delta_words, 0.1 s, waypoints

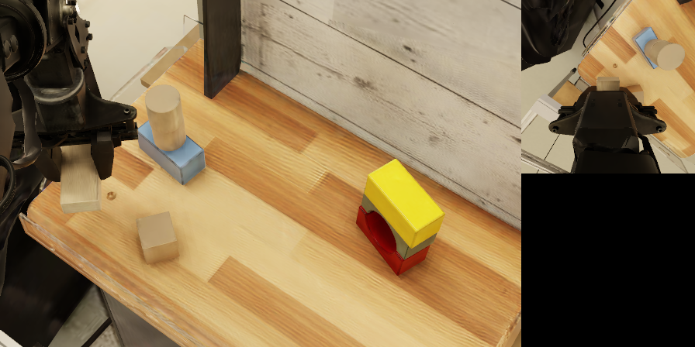R -141 529 346, -1 100 -3, 99 2 12, 29. Camera 616, 0 84 53, 100 0 0

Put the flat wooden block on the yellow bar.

R right 80 up 60 near 10 tipaway 1 ccw 4 close 11
